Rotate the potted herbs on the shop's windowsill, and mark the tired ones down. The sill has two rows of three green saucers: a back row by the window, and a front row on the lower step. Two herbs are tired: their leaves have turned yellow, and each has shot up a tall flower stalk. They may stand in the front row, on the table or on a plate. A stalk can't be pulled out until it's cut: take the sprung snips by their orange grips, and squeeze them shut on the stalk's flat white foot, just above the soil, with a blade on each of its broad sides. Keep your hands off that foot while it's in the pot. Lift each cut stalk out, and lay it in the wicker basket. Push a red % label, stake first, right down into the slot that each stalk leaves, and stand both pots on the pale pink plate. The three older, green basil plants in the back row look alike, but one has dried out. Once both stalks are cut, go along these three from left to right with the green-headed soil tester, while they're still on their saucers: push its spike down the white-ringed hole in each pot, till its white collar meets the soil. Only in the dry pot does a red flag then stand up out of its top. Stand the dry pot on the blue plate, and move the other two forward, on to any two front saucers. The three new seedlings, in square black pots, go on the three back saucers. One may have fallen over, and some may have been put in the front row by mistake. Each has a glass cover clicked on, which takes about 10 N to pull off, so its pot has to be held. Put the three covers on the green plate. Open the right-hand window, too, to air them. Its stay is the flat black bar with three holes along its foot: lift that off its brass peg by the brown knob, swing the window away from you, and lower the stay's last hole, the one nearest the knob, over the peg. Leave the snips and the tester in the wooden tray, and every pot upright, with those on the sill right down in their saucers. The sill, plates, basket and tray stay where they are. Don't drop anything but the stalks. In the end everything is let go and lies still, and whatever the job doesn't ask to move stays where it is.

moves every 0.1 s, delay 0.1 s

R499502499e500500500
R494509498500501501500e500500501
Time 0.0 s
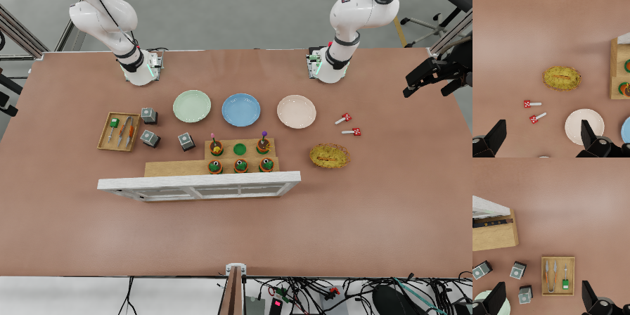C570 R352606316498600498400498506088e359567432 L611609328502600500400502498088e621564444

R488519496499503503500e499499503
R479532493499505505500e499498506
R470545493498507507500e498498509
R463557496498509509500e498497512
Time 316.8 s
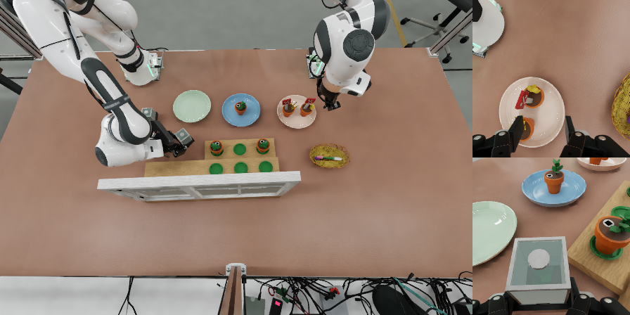C570 R436713346554570547565500424061e369586399 L582677373518596522531516406054e555604475

L473505493496518500500
L469505493495519499505
L464505493495522499505
L472504494496518500505
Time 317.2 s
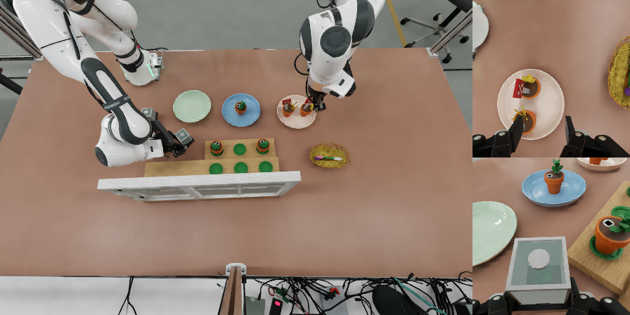C570 R436713346554570547565500424061e369586399 L573678371521596516513513402056e556605478

L467505494495520500500
L464505492495522500500
L472504493495518500500
L467504494495520499500
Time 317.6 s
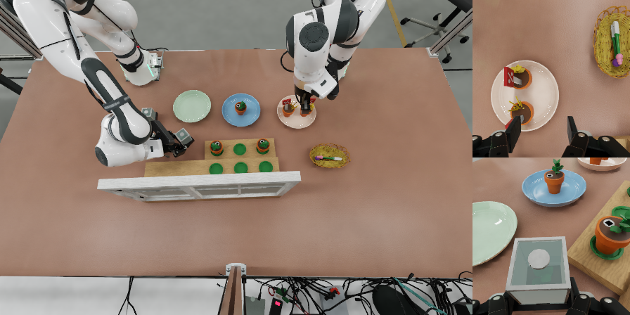C570 R436713346554570547565500424061e369586399 L563679369523597508493510401059e557605482

L463505493495522499500
L471504494495518500500
L467504493495519500500
L463504492495522500500
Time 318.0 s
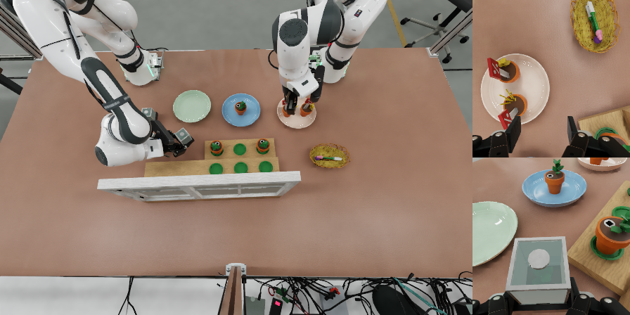C570 R436713346554570547565500424061e369586400 L553680368524597501475507403059e557606484

L471503493495518500500
L466504494495520499500
L462504493495522500500
L470503494496518500500
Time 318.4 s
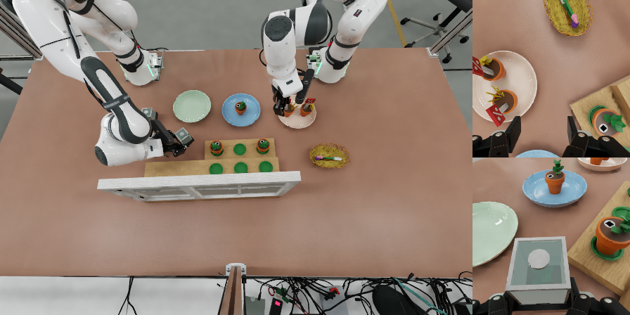C570 R436713347554570547565500424061e369586400 L543681366523597493457504410059e558607486

L466503494495519500505
L462503493495522500505
L469503495495518500505
L465503495495520500500
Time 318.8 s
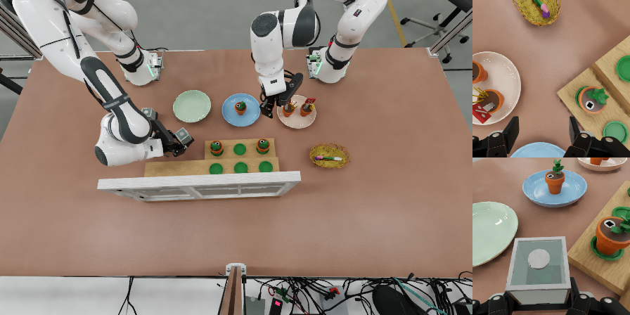C570 R436713347554570547565500424061e369586400 L533682364521597486440501420064e557608486

L461503494495522500500
L468502495496518500500
L464503495496519500500
L460503494495522501500
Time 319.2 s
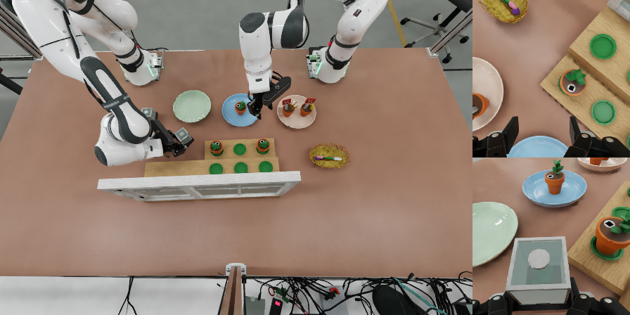C570 R436713346554570547565500424061e369586400 L523684363518596479426499432064e557609487

L467502494496518501500
L464503494496519501500
L460503493496522501500
L467502493496518501500
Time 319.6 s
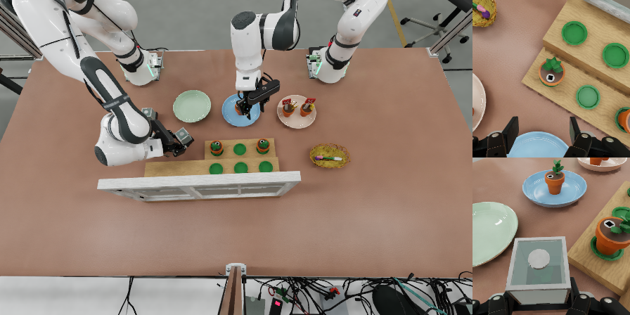C570 R436713347554570547565500424061e369586400 L514685362514595472415497448064e557610487

L463502492496519501500
L458502491496522501500
L465501493497518501500
L462502493497519501506
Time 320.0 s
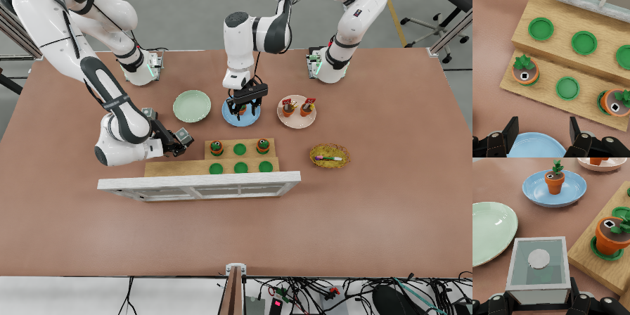C570 R436713346554570547565500424061e369586400 L504686360508594467406496466064e556611486

L457502493497522501506
L464501494497518502506
L460501494497519502500
L456501494497522502500
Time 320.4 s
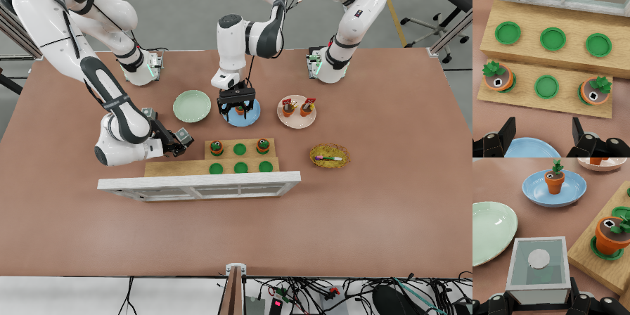C570 R436713346554570546565500424061e369586400 L494688358502593463401496484070e554612484

L464499496498518502500
L459500496498519502500
L455499496498522502500
L462498497498518503500
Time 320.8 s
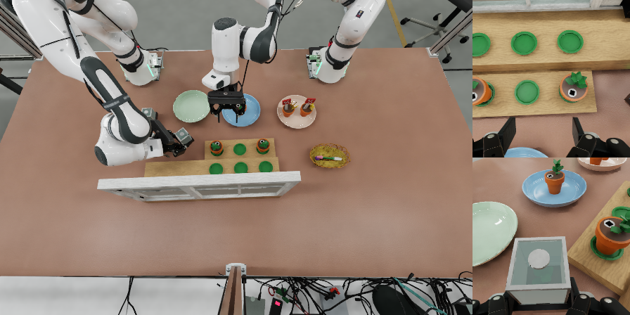C570 R436713346554570546565500424061e369586400 L485689356496592460400497503070e553613481

L458499497498520503500
L454498497498522503500
L461497499499518503500
L457497499499520503500
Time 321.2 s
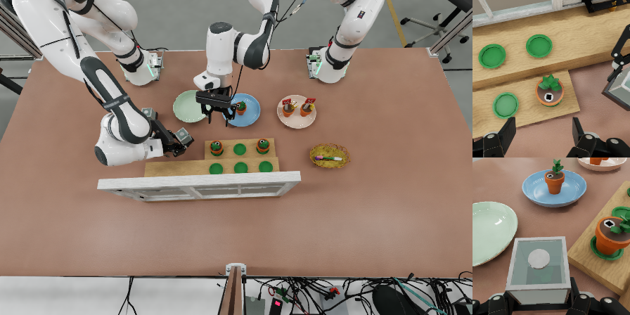C570 R436713346554570546565500424061e369586400 L474691354488590459403498523070e551614477

L453496498498522503500
L461495500499518503500
L457495499499520504500
L453494498498522504500
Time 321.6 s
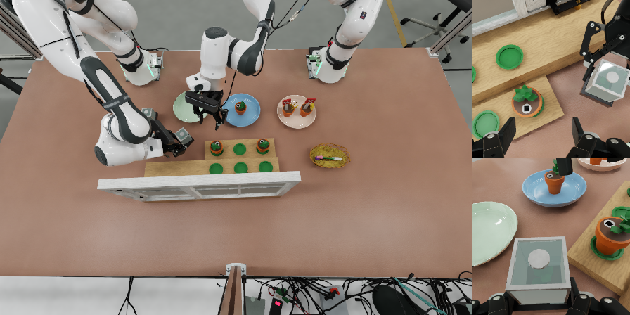C570 R436713346554570546565500424061e369586400 L465692352481590460409499540070e549615471

L460493500499518504500
L456494499498520503500
L452493499498522503500
L459492500498518504500
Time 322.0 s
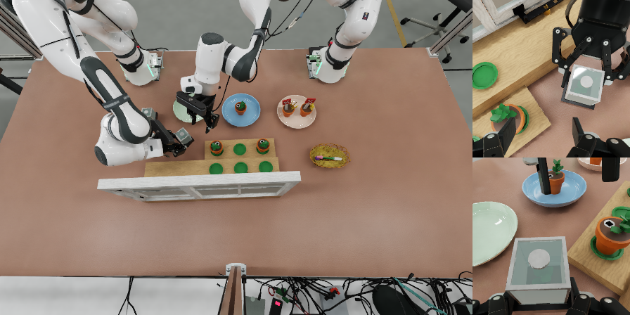C570 R436713346554570546565500424061e369586400 L455694351474589463418500557070e548616465

L459494499498517504500
L458496497498518503500
L461504496498514503500
L466509494498510503500
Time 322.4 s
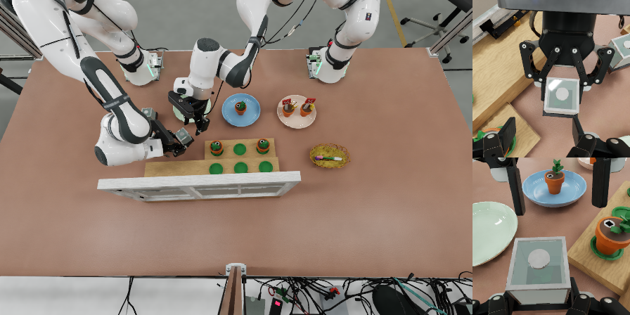C570 R436713346554570546565500424061e369586400 L446695350467588467429500571070e547618458

L472513492498506503500
L476513492497504503500
L478511494497503503500
L481506496497502502500
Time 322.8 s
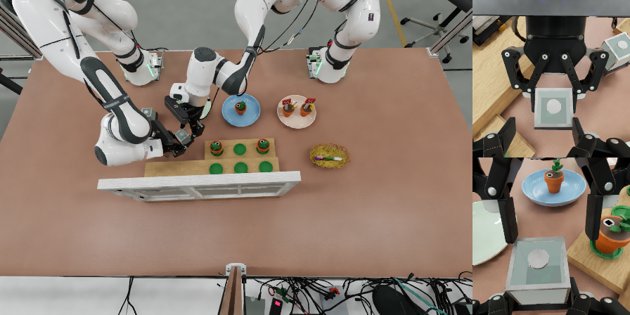C570 R436713346554571546565500424061e369586400 L441699348465588470433499574070e545621452

R502497502 L482505497497502502500
R501497501 L483503497497501503500
R500497501 L483502497498501503500
R499498500 L483501497498500503500
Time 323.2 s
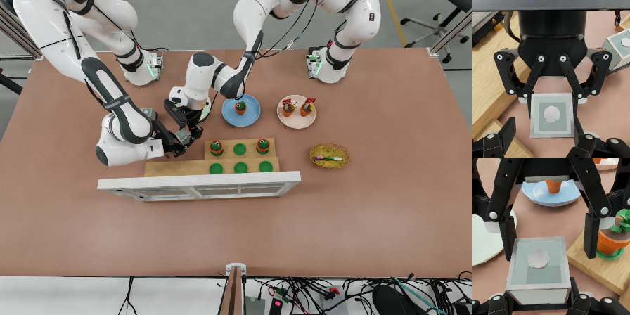C570 R436713346554571546565500424061e369586400 L439703347465588469434500575070e545625450

R499498500 L483501497498500503500
R499498499 L484499498498500503500
R499498499 L486498499499500504500
R499498499 L487496500499499504500
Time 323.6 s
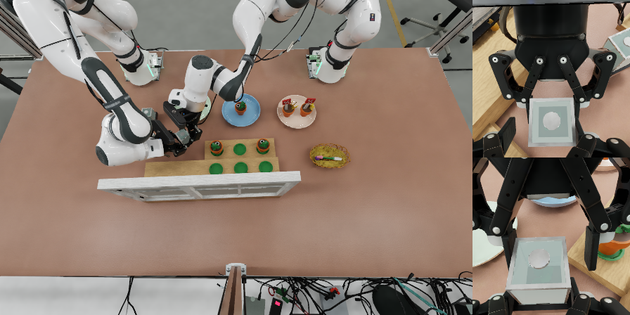C570 R436713347554570547565500424061e369586400 L438705346465588469435501576070e544627449

R499498498 L488494500499499504500
R499498498 L488493501498500503500
R499499499 L488493501498500503500
R500499499 L490495501
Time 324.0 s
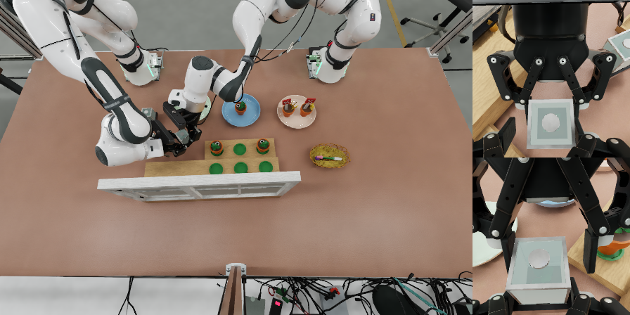C570 R436713347554570547565500424061e369586400 L437705346464588469435500576070e544627448

L493497500
L497499499
hold
hold
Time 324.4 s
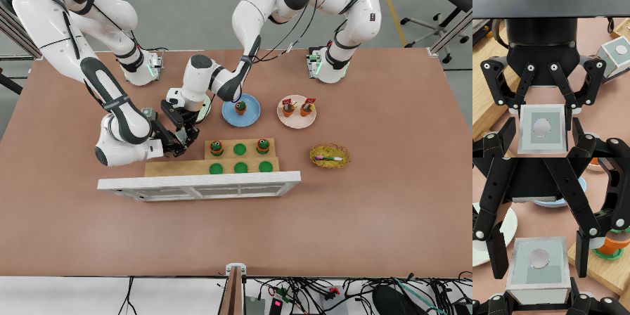C570 R436713346554570547565500424061e369586400 L435704346462587468435499576070e544628448

hold
hold
hold
hold
L501499500500499500464
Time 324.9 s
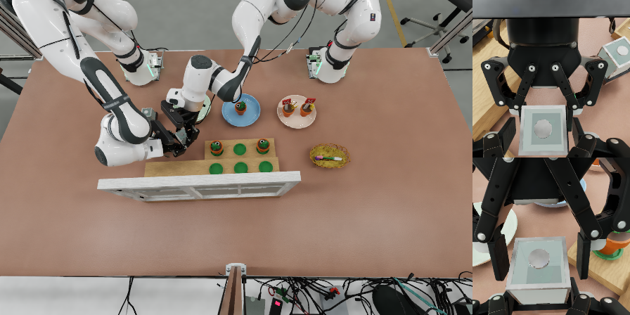C570 R436713346554570546565500424061e369586400 L435704346462587468435499576070e544628448

L501499500500499500464
L501499500500500500464
L501500501500500500479
L502500501500500499485
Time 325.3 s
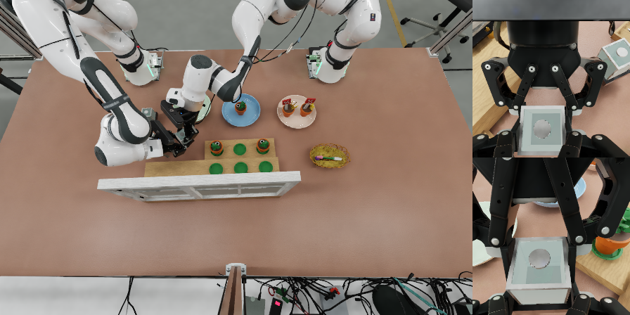C570 R436713346554570546565500424061e369586400 L435703346462587468435499576049e544628448

L502500501500500499485
L502501500500500499485
L502501501
L502500501
L502500500
L502500501
L502501500
L501500500
L501500500
hold
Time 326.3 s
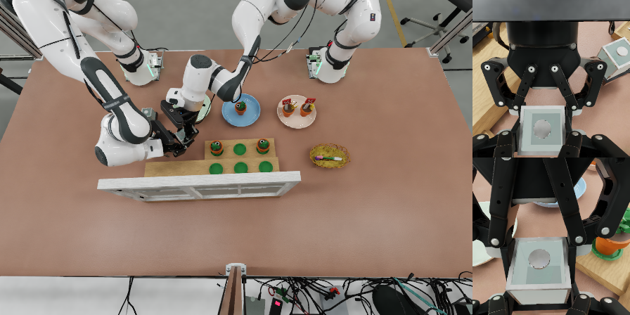C570 R436713346554570546565500424061e369586400 L435704346462587468435499576049e544628448

L501495500
L501490500
L501484500
L500479500
R498502500 L500472500
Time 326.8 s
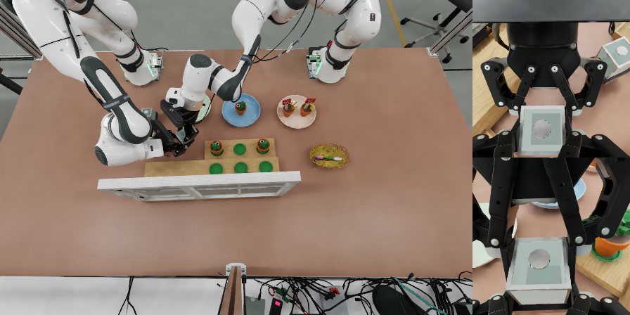C570 R437712346554570547565500424061e369586400 L435703346463587468435500576049e544628448

R497504500 L499465500
R497506500 L499459500
R496508500 L499452500
R496510500 L507437507
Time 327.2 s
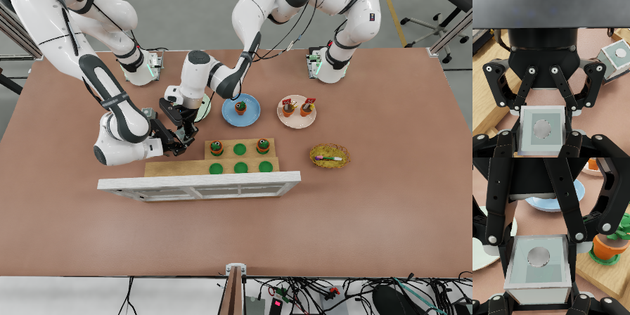C570 R437710346555570547565500424061e369585401 L435698346464587467434501575049e544626449

R497509499 L517430517
R499506498 L522441522503501501490
R500504498 L524454525504501500490
R500501498 L520477521504501500490
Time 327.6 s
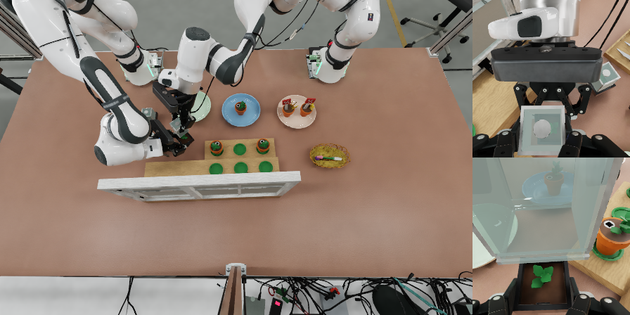C570 R436713347554570546565500424061e369585400 L437679347462586465434501575049e546618453

L515493515503502499490
R500499498 L510502509502502499490
L507504506502503498490
L505502505501503499490
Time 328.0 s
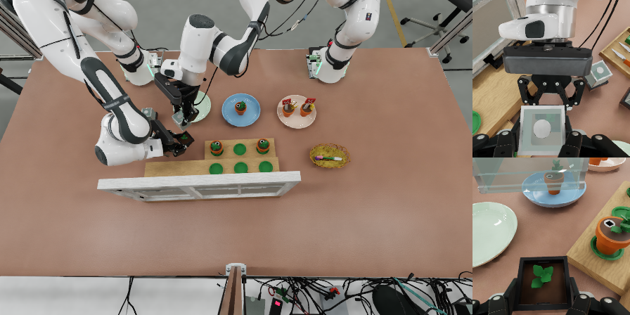C570 R436713347554570546565500424061e369586400 L440675350462586466433499574049e548613457

L503501505501503499490
L502500506501503499490
L501499506
L500499505
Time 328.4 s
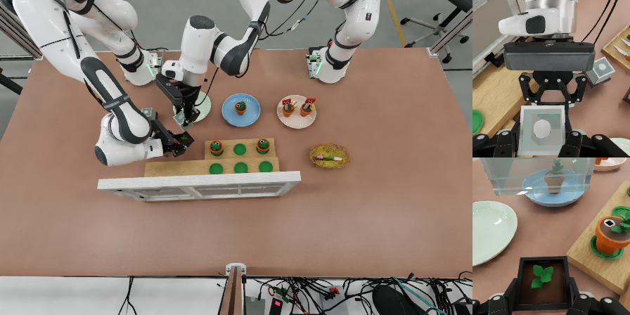C570 R436713346554571546565500424061e369586400 L441675350463587466434501575049e549612457

L500499504
L500499501
hold
hold
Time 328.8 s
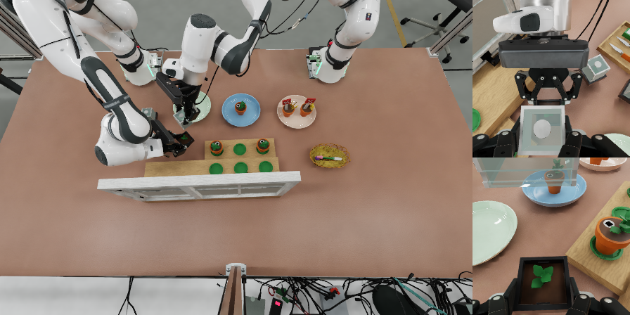C570 R436713346554571546566500424061e369586400 L441675352462587468435500576049e549611458

L499501499
L499501499
L499501498
L499500498
L499500498
L499500498
L499500498
L499500498
L499500498
L499500498
L499500498
L499500498
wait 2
L496511509500497500490
L494522519500495500490
L491531529500492500490
L493529527499492500490
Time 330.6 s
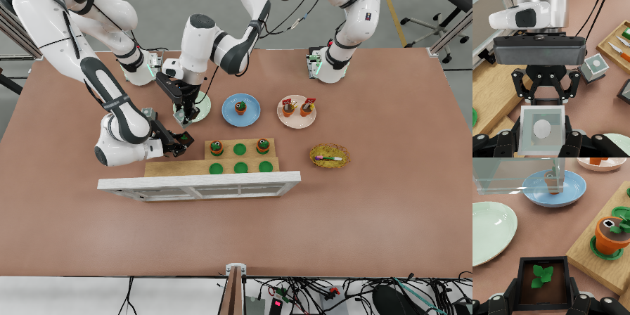C570 R436713346554570546565500424061e369586400 L440677354463587468433499575049e549612459

L494531528499492500490
L495530527499491500490
L496531528500490501490
L498525522500492501490
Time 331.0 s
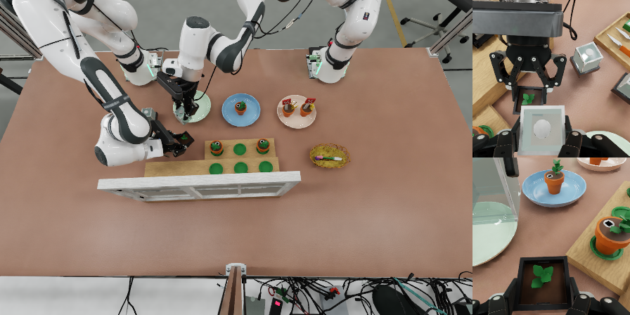C570 R436713346554570546565500424061e369586400 L437687364465587465429500570049e548617465

L498526523500491500490
L497528525500491500490
L496531528500490500490
L497526522499492500490
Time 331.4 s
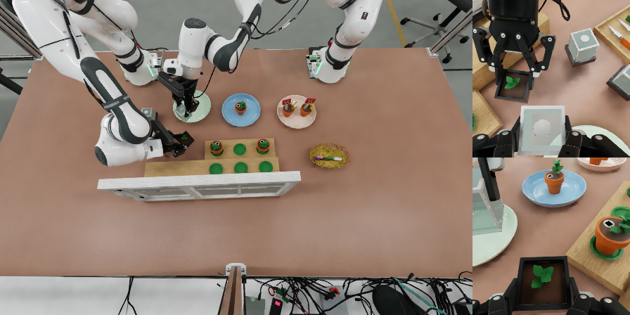C570 R436713346554570546565500424061e369586400 L435695372468587464424499565049e547621471

L496527523498491500490
L496528524498491500490
L494530527499490500490
L494524521499492500490
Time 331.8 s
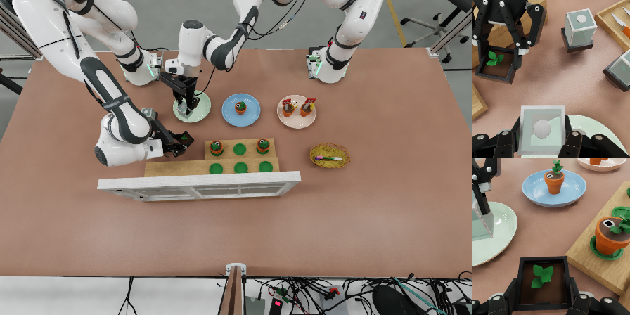C570 R436713346554570546565500424061e369586400 L433704381471587461419499559049e546627475

L493526521499492500490
L494525520499492500490
L494525519499492500490
L496519514499494500490
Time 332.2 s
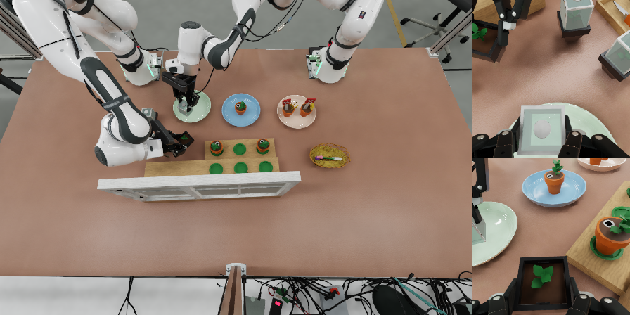C570 R436713346554570546565500424061e369586400 L431712388473587459415499553049e546632479

L498519509499495499490
L500518503499496499490
L501516500500496499490
L501515499
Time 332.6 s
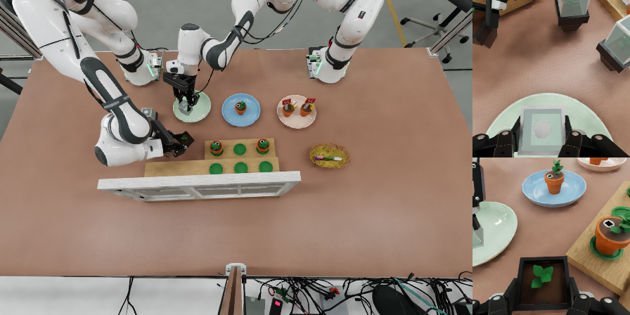C570 R436713346554570546565500424061e369586400 L430717392474587457414499551049e546637480

L501514499
L500513499
L500512498
L499512498
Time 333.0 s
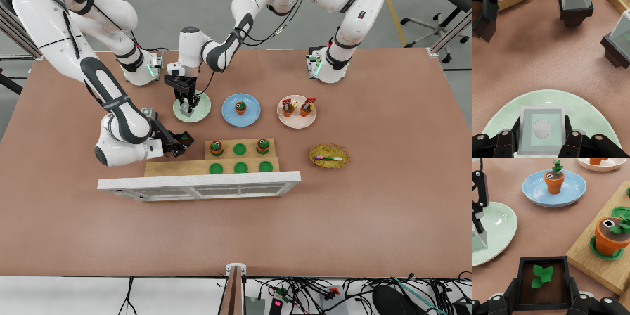C570 R436713346554570546565500424061e369586400 L430721392476587457413501550049e546639480

L499513498
L498511498
L498509498e498500494
L497506498e498499494
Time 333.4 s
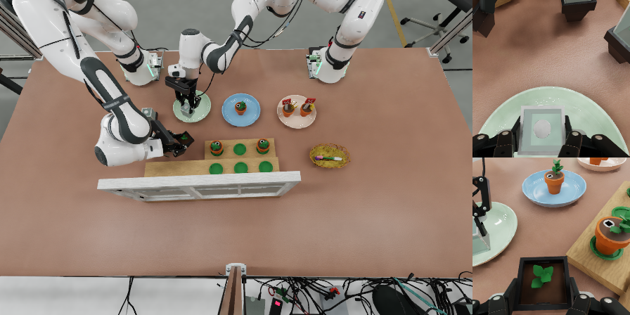C570 R436713346554570546565500424061e369586400 L431723392476587457413501550049e546640480

L498504498
L498502498
L498500499
hold
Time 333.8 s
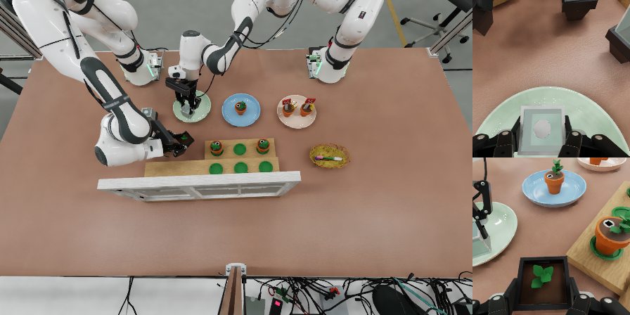C570 R436713346554570546565500424061e369586400 L430724392476587456413501549049e545641479

L499500500501500501515
L500500501501500500515
L501500502501500500515
L501499502501500500510
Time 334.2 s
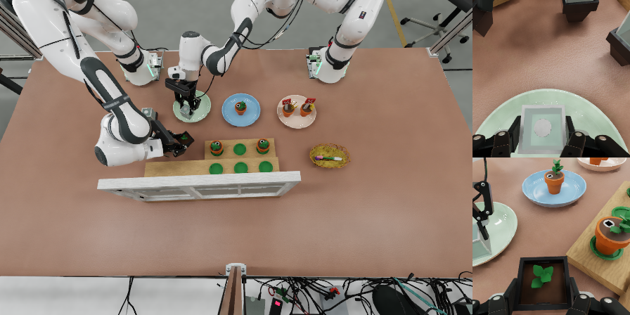C570 R436713346554570546565500424061e369586400 L430725391476587456413500549059e545641478

L501499502
L502500501
L502500501
L503501500
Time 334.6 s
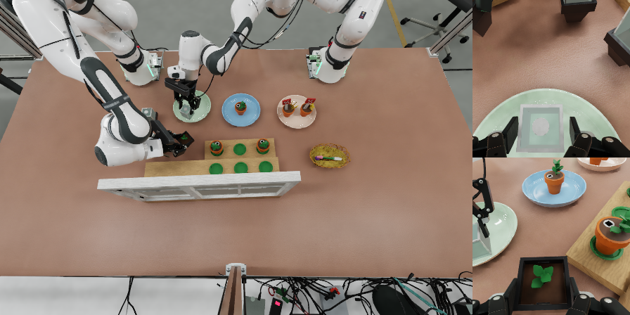C570 R436713346554570546565500424061e369586400 L430724392475587457413499549064e545640478

L503501500
L503501500
L503500499
L502500499
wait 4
R511490503500502500490 L502495503
R521479506500505500490 L503492505
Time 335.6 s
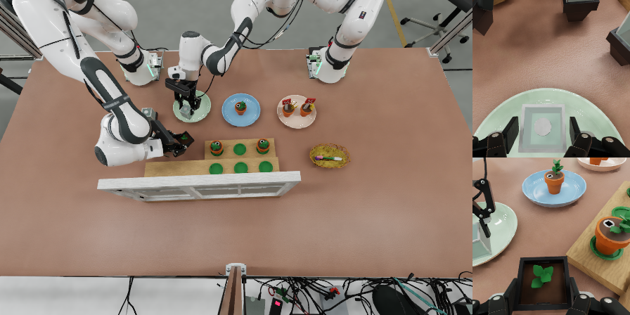C570 R436713346554570546565500424061e369586400 L430724391476587457412499548064e545640478

R530469509500507500490 L504488507
R528469508499507499490 L504489507
R531466508499509499490 L505487507
R533466509499510499490 L507486507
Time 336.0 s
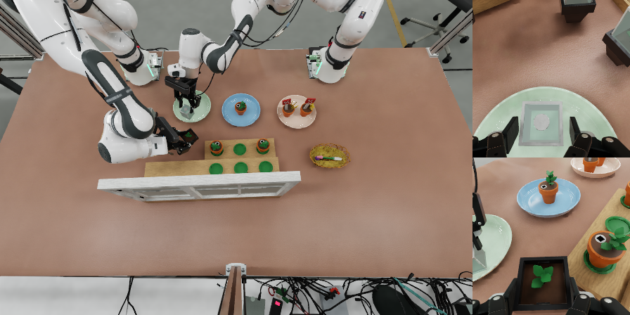C570 R443707347555570546563502422061e370584402 L430722393475587458412498548064e546638480

R537466511499512499490 L508484507
R530473511498510499490 L507486505
R531475510498510500490 L506487504
R533475509498511500490 L506488503
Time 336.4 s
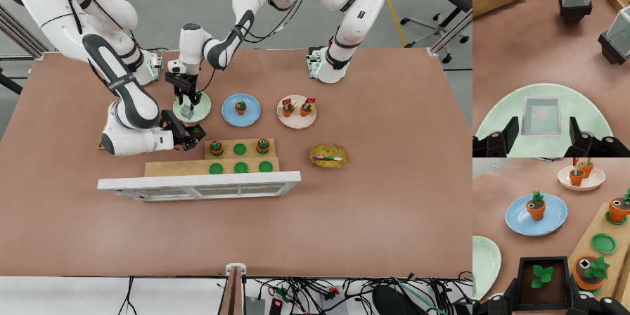C570 R453698348558570543558502418061e372580407 L431719395475587458412498548064e547635482

R538473507498512499490 L506488503
R532478506498511499490 L505490502
R533479505498511499490 L505492501
R535480502498511499490 L504495500
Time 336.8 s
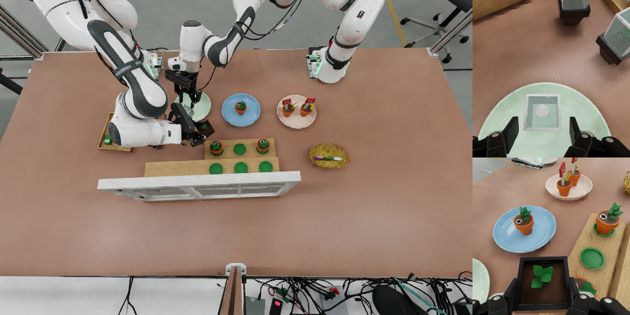C570 R463692349560570538552502414061e375578411 L432717396475587458412498548064e547634483

R540479500499512499490 L504496500
R534482499499510499490 L503496499
R538483495499510498490 L503496500
R541484490499511498490 L502497500
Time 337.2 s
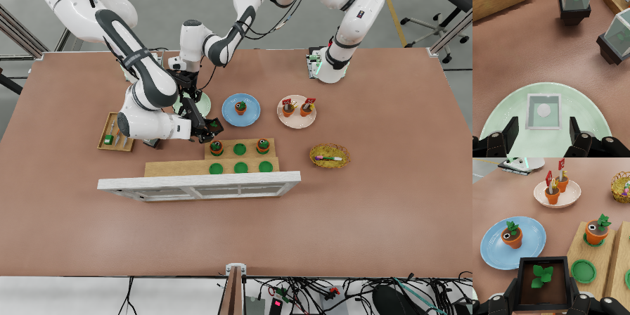C570 R473688349562571533545502411061e377577413 L432716396475587458412498548064e548633484

R546484486499512498490 L501498500
R540488488499510497490
R543493485500510497490
R545499481500511497490 L500502499
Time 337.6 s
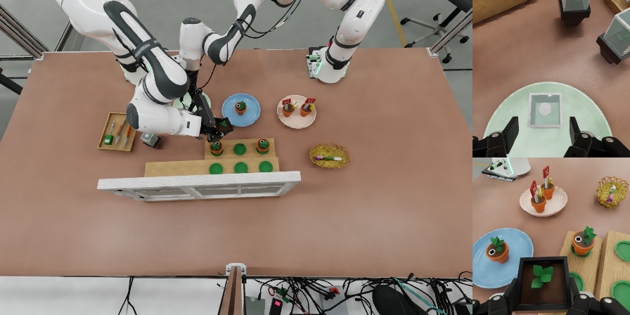C570 R484683347564572527538501408061e380578413 L433715397476587457413499549064e548633484

R550501476500512497490 L500502499
R543502479500510497490 L499502499
R543505477500509497490 L499502499
R543508474500509497490 L499502499
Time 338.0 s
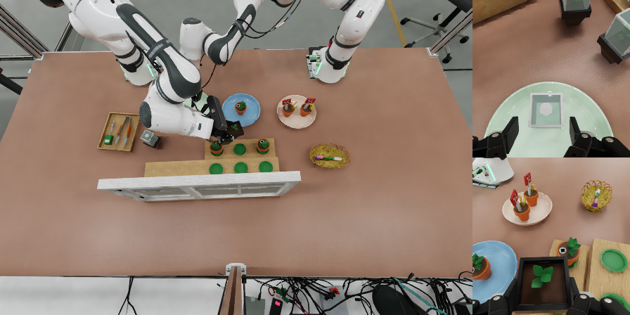C570 R495683343566572522531501405061e384581410 L433715397476587457413499549064e548633484

R545510470500510497490 L499502499
R538509474500509498490 L499501499
R537514472500509499490
R536517470499509500490 L498500500
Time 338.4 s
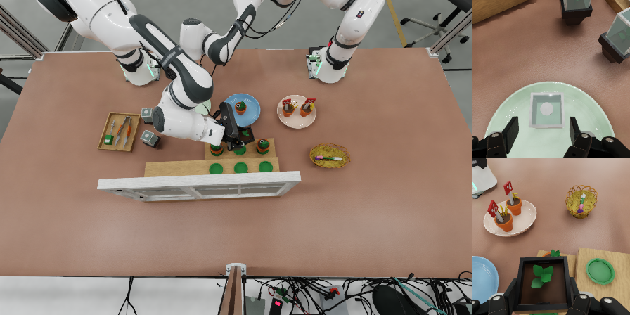C570 R506685337569570517523501403061e389587405 L433715396476587457413500549064e548633485

R537519466498509500490 L498499500
R531517471498507500490 L498499500
R531520469498508500490 L498500500
R530523466498508501490 L498500500
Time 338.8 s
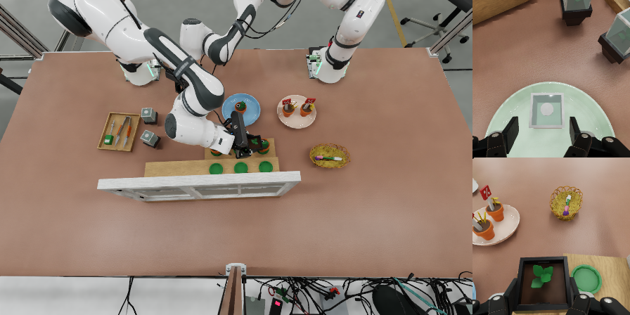C570 R514689329571570513516502401061e395595401 L433715396476587457413500549064e548633485

R531524464498509501490 L498500500
R528521469498508501490 L498500500
R526520472498507500490 L498500500
R522518475497506500490
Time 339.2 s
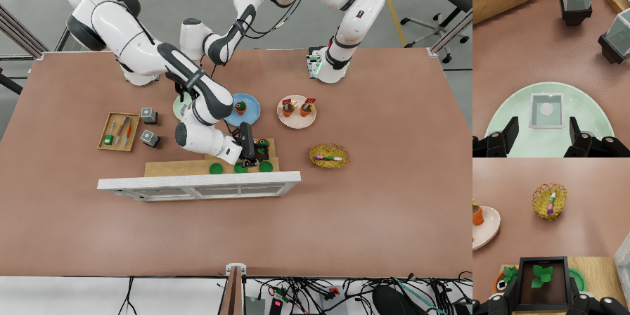C570 R521695321571570508508503400061e400604397 L433715396476587457413500548064e548633485

R519515478497505500490
R516513481497504501490
R514509485497503501490
R512509489497503501490
